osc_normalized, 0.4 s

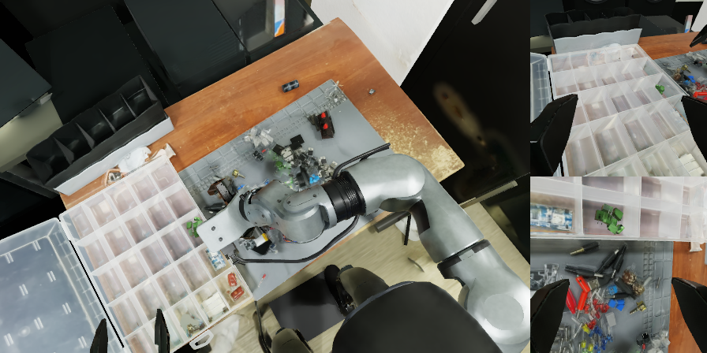R 318 84 99, 34 39 -85, 91 7 40, 81. L 221 288 155, 91 -34 -25, -34 -94 6, 82. Camera 161 79 748, 26 -13 -96, -49 -87 -1

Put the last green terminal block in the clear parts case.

[-0.055, -0.172, 0.059, -0.005, 0.015, -0.001, -1.00, 0.000, 0.000, 0.000, 0.000, 0.000, 0.000, -1.00]
